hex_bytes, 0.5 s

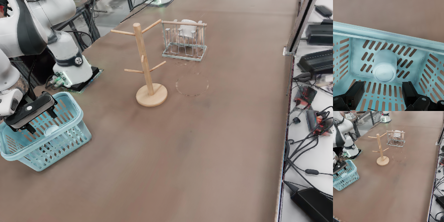R -503 510 434, -17 98 14, -65 0 -76, 63. Camera 643, -9 75 66, 99 12 0

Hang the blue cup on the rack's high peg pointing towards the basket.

8407EF9CC800800800000
